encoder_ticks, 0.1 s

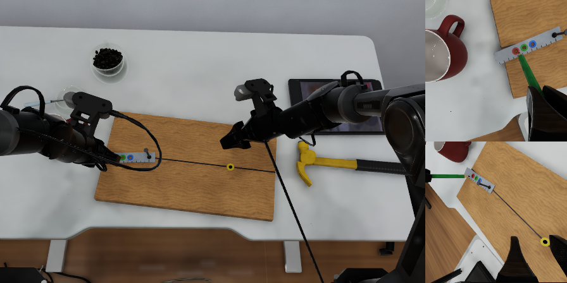R joints 16 122 -54 66 42 -72, 325 -84 134, 1 64 -76, 50 -66 -56, 44. L joints -21 102 -37 4 16 -6, 280 200 147, 20 -7 -98, -34 -94 0, 9. Camera -10 -8 844, 42 -4 -91, -1 -100 4
2230,3431,1430,2804,2522,1225,44,1812,3209,1623,2093,2233,1977,9

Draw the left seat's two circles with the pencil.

2230,3431,1430,2804,2522,1225,45,1821,3238,1622,2088,2205,1983,0
